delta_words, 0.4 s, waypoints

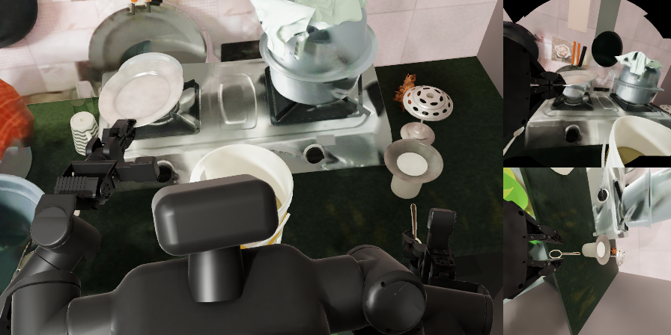R 387 1128 724, 11 59 80, 99 0 -13, 39. L -264 939 893, 20 26 94, 14 95 -29, 3. Camera 1227, 0 77 63, 100 0 0

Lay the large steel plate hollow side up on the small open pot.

R right 0 tipaway 0 open 1 L left 1 up 15 away 99 tipnear 3 cw 3 tipleft 12 close 3
